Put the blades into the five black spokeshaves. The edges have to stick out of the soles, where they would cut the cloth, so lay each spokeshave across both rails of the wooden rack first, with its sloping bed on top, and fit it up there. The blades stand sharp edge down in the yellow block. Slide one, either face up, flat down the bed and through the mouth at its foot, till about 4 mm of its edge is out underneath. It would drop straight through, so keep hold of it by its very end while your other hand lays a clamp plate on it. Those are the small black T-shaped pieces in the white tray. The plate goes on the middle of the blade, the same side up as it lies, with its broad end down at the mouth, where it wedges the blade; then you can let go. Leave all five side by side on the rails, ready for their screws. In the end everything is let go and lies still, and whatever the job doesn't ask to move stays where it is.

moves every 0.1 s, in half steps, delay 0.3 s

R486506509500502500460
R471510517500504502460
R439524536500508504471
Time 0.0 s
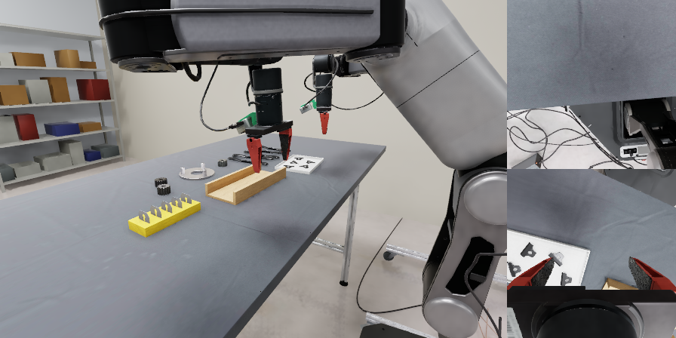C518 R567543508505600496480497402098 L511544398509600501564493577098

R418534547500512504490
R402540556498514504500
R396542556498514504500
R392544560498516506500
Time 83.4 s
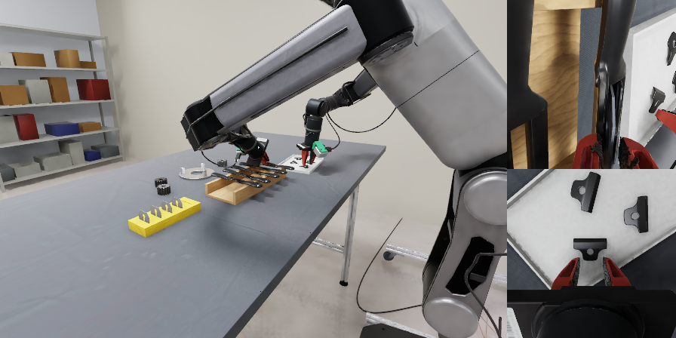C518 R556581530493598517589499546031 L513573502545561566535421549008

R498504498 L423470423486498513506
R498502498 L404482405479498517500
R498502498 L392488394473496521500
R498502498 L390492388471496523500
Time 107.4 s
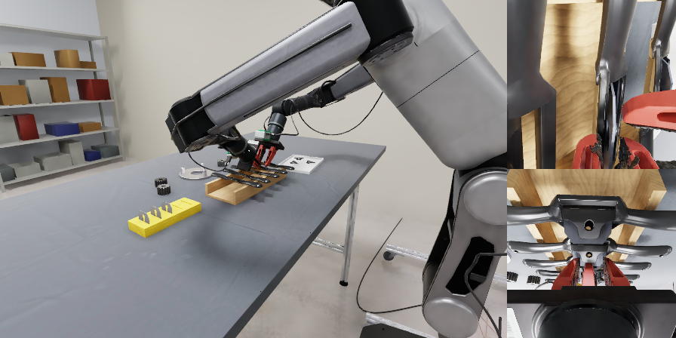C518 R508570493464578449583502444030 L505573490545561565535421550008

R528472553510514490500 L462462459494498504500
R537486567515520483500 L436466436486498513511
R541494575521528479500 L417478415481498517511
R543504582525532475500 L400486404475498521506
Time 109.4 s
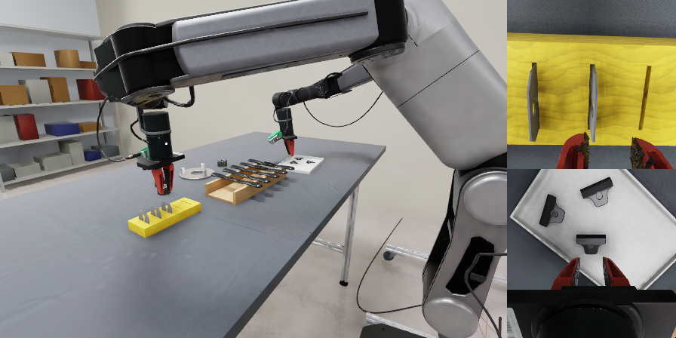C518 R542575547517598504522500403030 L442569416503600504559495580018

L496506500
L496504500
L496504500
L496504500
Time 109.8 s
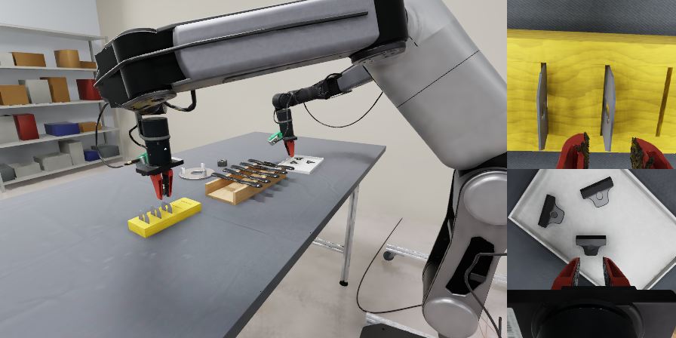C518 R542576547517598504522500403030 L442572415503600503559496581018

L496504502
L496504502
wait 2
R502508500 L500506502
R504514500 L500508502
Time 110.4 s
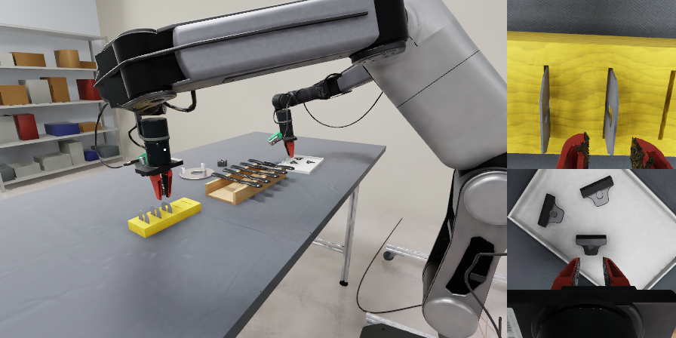C518 R542576547517598504522500402030 L442572415503600503559496581018

R506526500 L502512502
R506536502 L500516504
R508534502 L502516502
R508530500 L502516502
R504518500 L502512500
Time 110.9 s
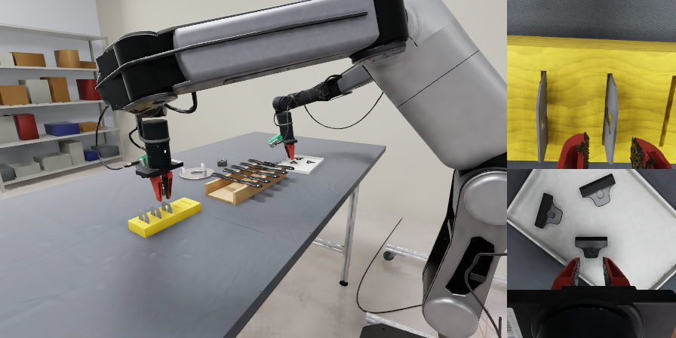C518 R542579547517598504522500402030 L441573415502600503559496581018

R502510500 L500510500
L500504502
hold
hold
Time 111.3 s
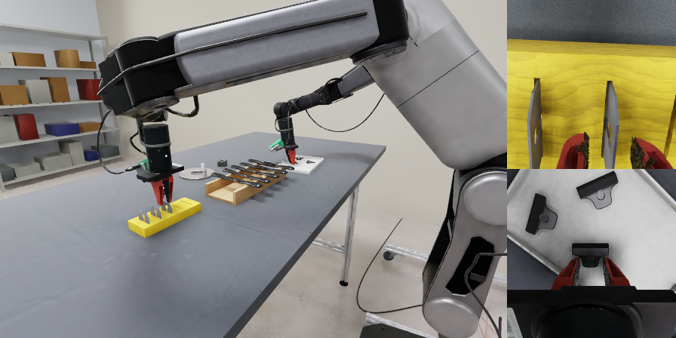C518 R543585547517598504522500402030 L442576416503600503559496581018

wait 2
R500502500500500500477 L500500500500500502481
R500502500500500500477 L500500500500500502481
R500502500500500500485 L500500500500498500494
R500502500500500500485
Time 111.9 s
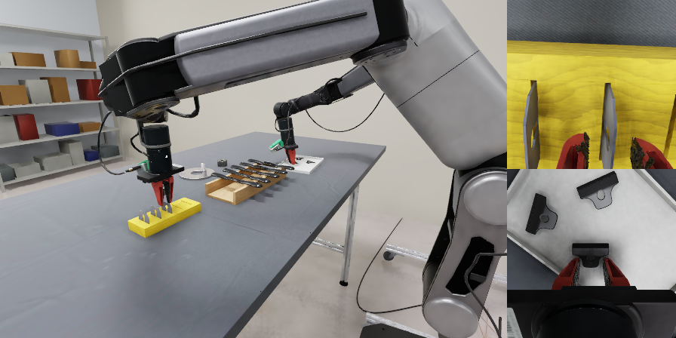C518 R543585547517598504522500403030 L442576416503600503559496581018

R500502498500500500485
hold
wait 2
R500496500 L502494498
R500488500 L502486498
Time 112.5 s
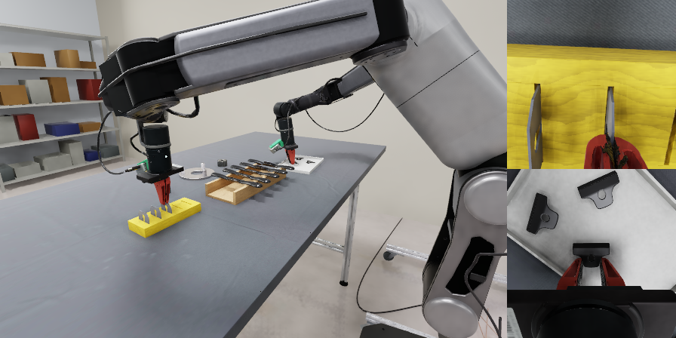C518 R543585547517598504522500403023 L441576416502600503559497581001

R500472498 L500472498
R500458498 L500460500
R500458502 L496460500
R502466506 L494468498
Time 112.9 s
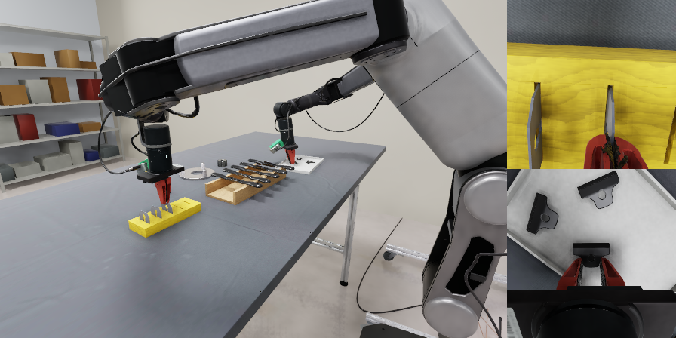C518 R543585547517598504523500403023 L442576416502600503559497581001

R504480504 L496482496
R504488502 L498490496
R504492502 L498494496
R504492502 L498494496
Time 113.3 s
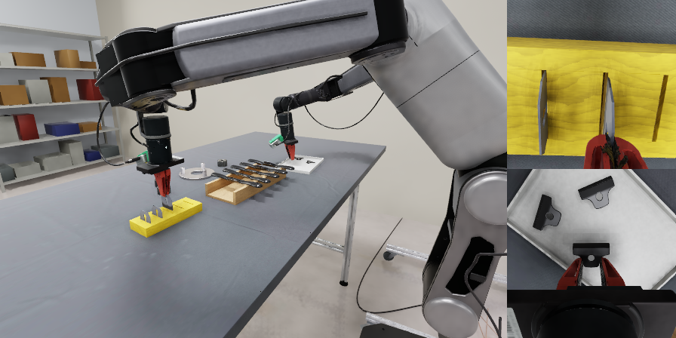C518 R543579547517598504523500403023 L442571416502600503559496581001

R504492502 L498494496
R504492502 L498494498
R504492502 L498494498
R504492502 L498494498
R502494502 L498494498
L498494498
L498496498
hold
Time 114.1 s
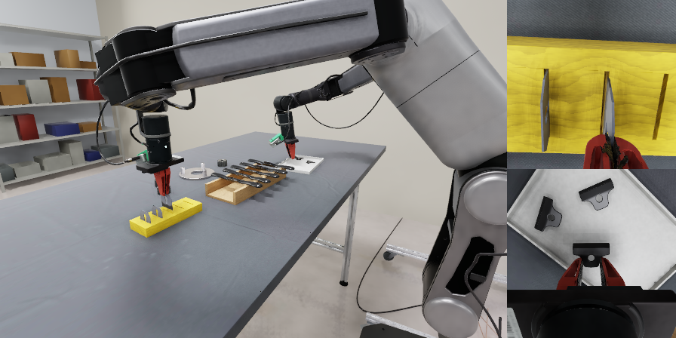C518 R543578547517598504523500403023 L442570416502600503559496581001

hold
hold
hold
R498492498 L502488500
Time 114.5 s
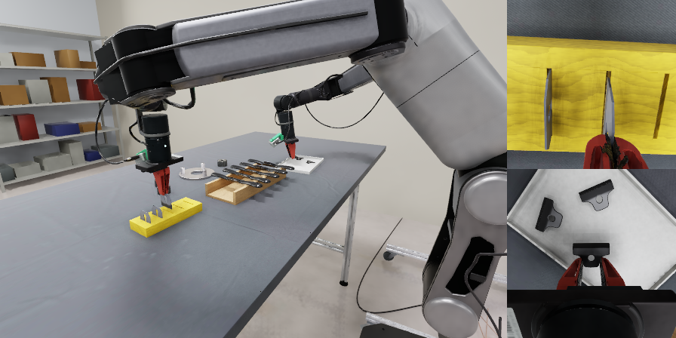C518 R543578547517598504523500403023 L441570416502600503559496581001

R498484498 L502478500
R487470486498494508490 L511464516506502498499
R481460475497490514490 L521456531510502496499
R466452455493482524490 L542462558520504491499
R456450440491478532490 L561472580528506487499
R451450430489474538490 L575482591529508485499
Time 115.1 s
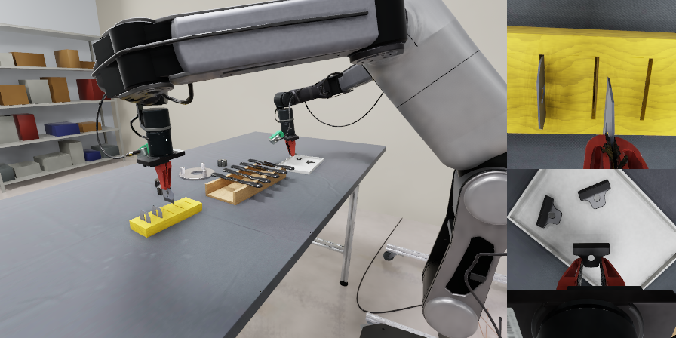C518 R542574545515599504525500403023 L444565417504600504559494580001

R449450430489472540490 L580488597531508485499
R449454428489472540490 L586492601531510483499
R447460426487472538490 L588494599531510481499
R445472420483470539490 L592502599529510481499
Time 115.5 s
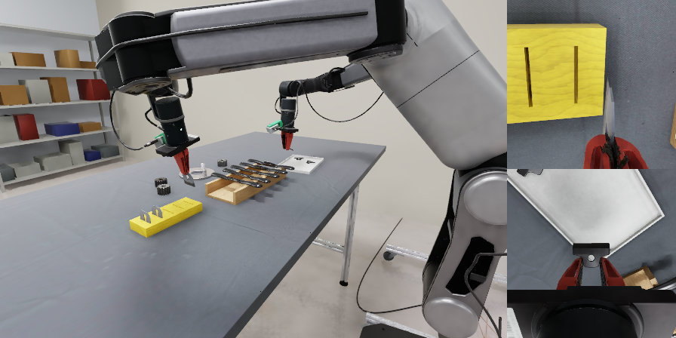C518 R535565534495600498538500407023 L453560429512597520560477577001

R443480418479468539490 L594508597529510479499
R445492414477468537490 L596512599529510477499
R445502410475468535490 L596516597529510479499
R449510412475470533490 L592518597527510479499
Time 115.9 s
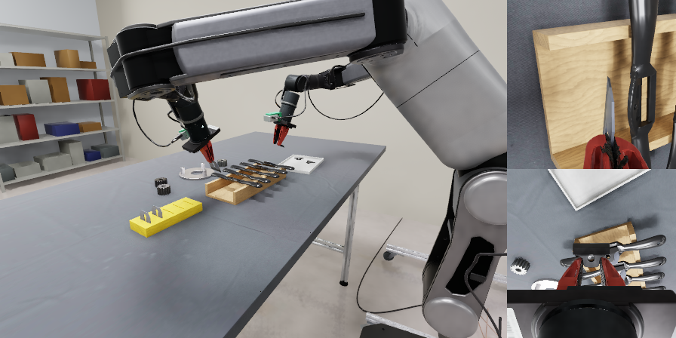C518 R523557518469594484555504416023 L468557449523588541560454565001

R449514422477476529490 L590520593527510479499
R460522439485482519490 L573530573521506483499
R468526451490488512490 L558542552514504487499
R479524467494494508490 L535544527506504492499
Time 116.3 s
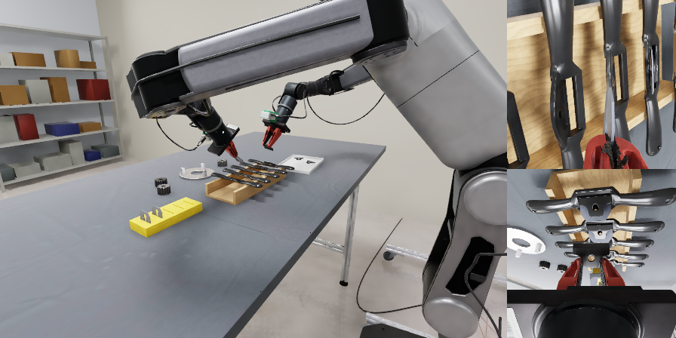C518 R511555499451576458572508431023 L487558470539571558555431547001

R487524480 L518542509
R492516490 L508528504
R494510494 L504518504
R496506496 L504508504
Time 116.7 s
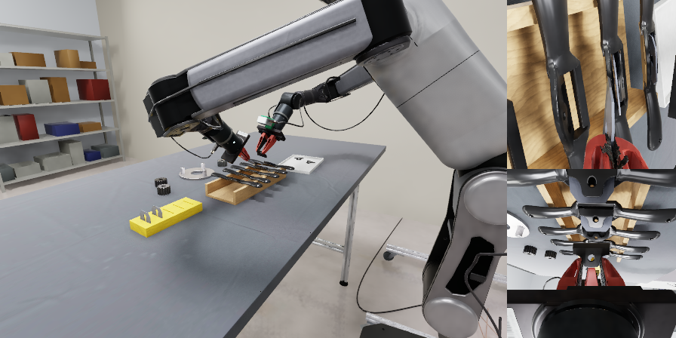C518 R506559492448569450576510436023 L495563479545563563552424539001

R496504498 L504504504
R496504498 L506504504
R496504498 L504504504
R496504496 L506504504
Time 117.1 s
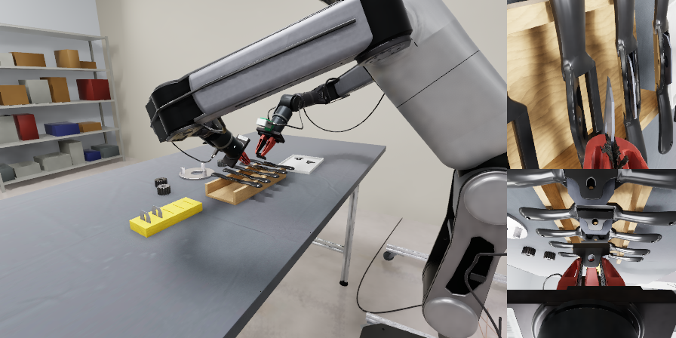C518 R506560491448569449576510436023 L495567479546563562551424540001

R496504496 L506504504
R496504496 L506504504
R498504498 L504504504
R496504498 L504504504
R498502498 L502502502
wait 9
R498500500 L500504500
R498500498 L500506502502498500499
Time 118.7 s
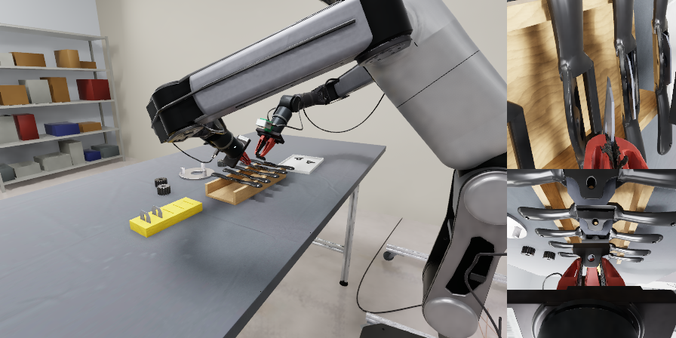C518 R505561490448569449576510436023 L496567479546563562551424539001

R496500494500500498490 L500512502
R494500492 L500516500500498498499
R492500490500502498490 L500516498
R492502490 L504512498502498500499
R492502490 L508508498500498498499
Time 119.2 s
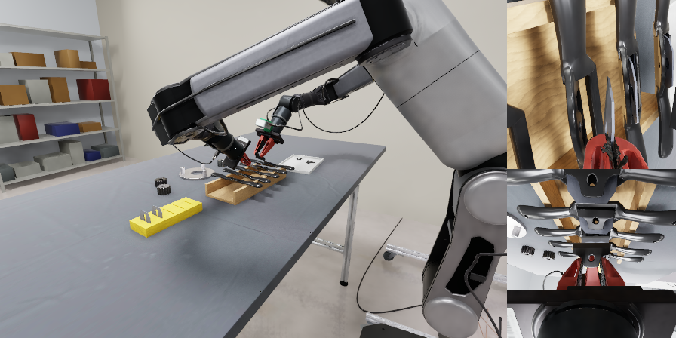C518 R504561490448569449576510436023 L496568480546562564550423539001

R492504490502502498490 L510506494498496496499
R494508492 L506504494494492492499
R494510490 L504504494492490488499
R496514492 L504506496492488488499
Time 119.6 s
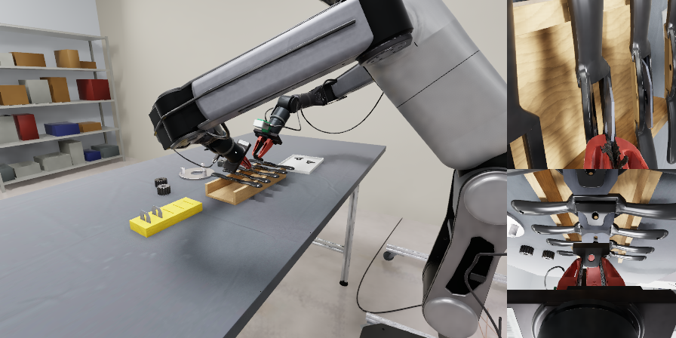C518 R503561488448569450575510435023 L496571480545562564549422540001

R496516492 L502508498490488488499
R496516492 L504508500494494492499
R496514492 L502508504
R496514492 L502506504
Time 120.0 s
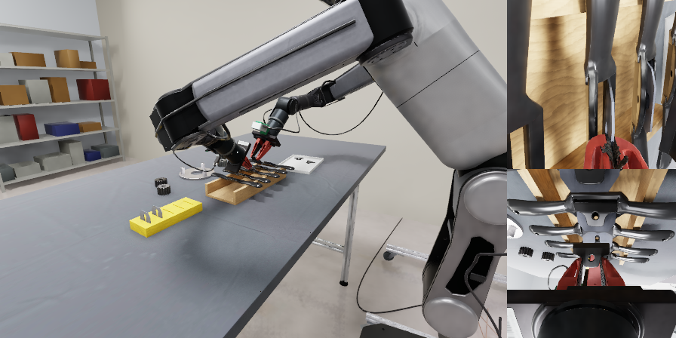C518 R501563486448569450575510435023 L497571480545561565540421547001

R496514492 L502504502
R496510494
R498506496
hold
